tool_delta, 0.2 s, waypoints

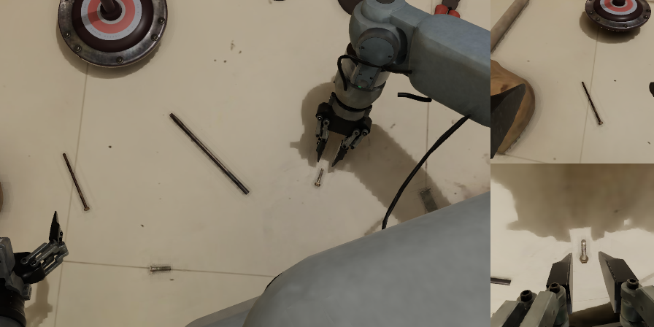R 145 1157 205, -17 84 -51, 94 0 -33, 25. L -326 969 90, -8 58 81, 99 -1 10, 101. Camera 1191, 0 99 17, 100 0 0

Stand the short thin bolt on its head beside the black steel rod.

R500500505500500500499
